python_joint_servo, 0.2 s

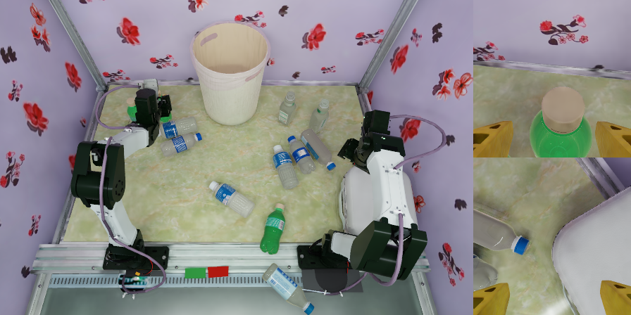R joints -13 70 63 -60 9 20, 261 -395 172, 34 -25 -91, -58 -81 0, 66. L joints -7 105 63 19 -13 -5, 530 283 154, 92 13 -38, 13 -99 -1, 58. Camera -165 0 946, 49 -1 -87, -1 -100 1
right.servo_j([-0.230, 1.221, 1.098, -1.039, 0.157, 0.354])
right.gripper.move(0.066)
left.servo_j([-0.115, 1.840, 1.108, 0.330, -0.235, -0.084])
left.gripper.move(0.058)

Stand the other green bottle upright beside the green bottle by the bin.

left.servo_j([-0.166, 1.569, 0.990, 0.181, -0.285, -0.109])
left.gripper.move(0.059)
